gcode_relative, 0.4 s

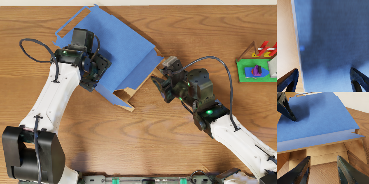R 353 -30 167, 63 64 -44, 66 -74 -12, 38. L 374 170 126, 25 -18 -95, 75 -58 31, 73. Camera 53 36 883, 32 0 -95, 0 -100 0

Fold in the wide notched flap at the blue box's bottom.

T1 G91 G1 X-8.3 Y-27.4 Z-41.1 A-0.5 B0.9 C-4.5 S38.2
T2 G91 G1 X0.0 Y0.0 Z0.3 A0.0 B0.1 C0.1 S71.8
